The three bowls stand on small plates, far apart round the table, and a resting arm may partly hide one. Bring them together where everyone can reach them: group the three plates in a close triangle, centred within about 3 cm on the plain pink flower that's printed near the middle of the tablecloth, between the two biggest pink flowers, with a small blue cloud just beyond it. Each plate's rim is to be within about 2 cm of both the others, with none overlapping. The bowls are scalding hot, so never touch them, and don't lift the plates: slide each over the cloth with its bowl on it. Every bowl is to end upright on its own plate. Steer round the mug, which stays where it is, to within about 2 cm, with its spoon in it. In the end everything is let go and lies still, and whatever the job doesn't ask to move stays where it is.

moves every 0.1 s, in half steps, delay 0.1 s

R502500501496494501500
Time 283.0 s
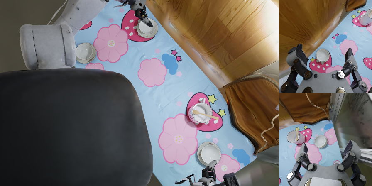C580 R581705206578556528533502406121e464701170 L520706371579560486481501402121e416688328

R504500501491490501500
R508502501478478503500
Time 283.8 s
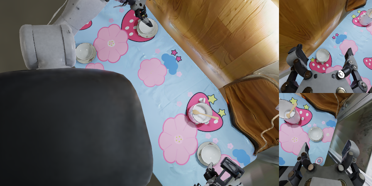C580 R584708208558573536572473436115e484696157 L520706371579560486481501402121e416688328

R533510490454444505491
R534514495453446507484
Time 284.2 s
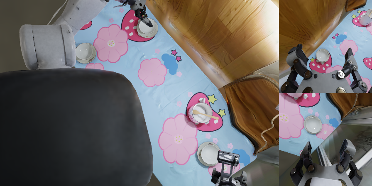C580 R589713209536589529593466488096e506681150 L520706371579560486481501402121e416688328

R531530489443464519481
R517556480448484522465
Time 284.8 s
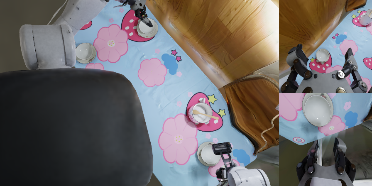C580 R592733204509600500598491516051e527662156 L520706371579560486481501402121e416688328

R498570457530500519500e525422475
R515534456520498509500
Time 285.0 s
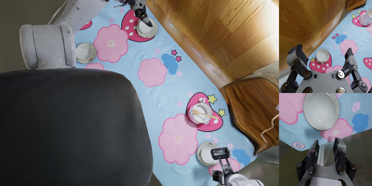C580 R590741203502600510599497514051e526662155 L520706371579560486481501402121e416688328

R517520455513498505500e525438502
R513506467
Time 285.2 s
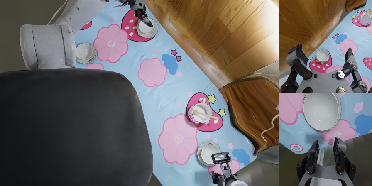C580 R591746201497598520599499515051e529654154 L520706371579560486481501402121e416688328

R509498486
R504496501
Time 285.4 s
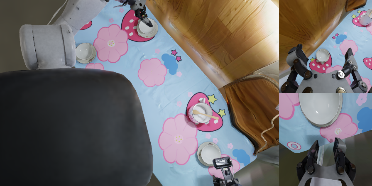C580 R592747197497598521599500516051e531650154 L520706371579560486481501402121e416688328

hold
hold
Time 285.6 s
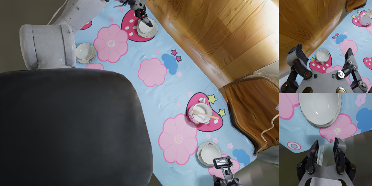C580 R592746197497598521599500516051e531650154 L520706371579560486481501402121e416688328

hold
R502510501
R500520500
R497544503
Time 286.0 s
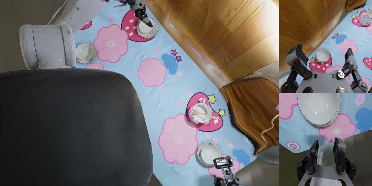C580 R593747197498598521599499516051e531651155 L520706371579560486481501402121e416688328

R496560507
R490552518e511514537
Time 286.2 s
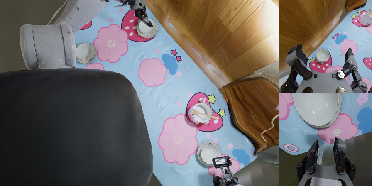C580 R593752197498598521599499516051e531653157 L520706371579560486481501402121e416688328

R488538528e511504535
R496516530
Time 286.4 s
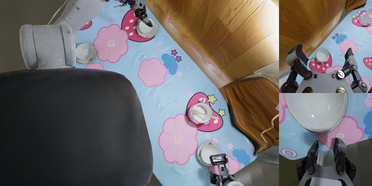C580 R592757199497598521599500515051e532654160 L520706371579560486481501402121e416688328

R498504531
R496500530500492500500
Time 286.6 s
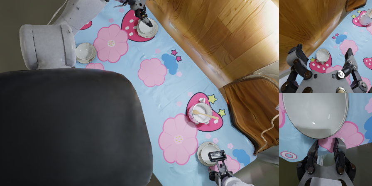C580 R591758202497598520599500516051e533654163 L520706371579560486481501402121e416688328

R492500529500482500500
R486500535500472500500
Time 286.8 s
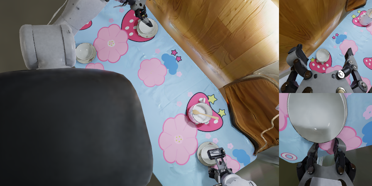C580 R591758205496598520598499520051e533654164 L520706371579560486481501402121e416688328

R479500544499466502500e514484534
R464500551499466502500e515476530
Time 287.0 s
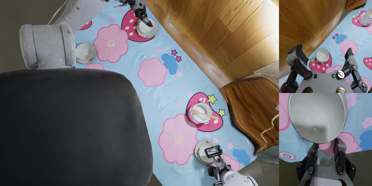C580 R590758207495598520596499527051e534654166 L520706371579560486481501402121e416688328

R455498550498466499500
R441500550499472502500
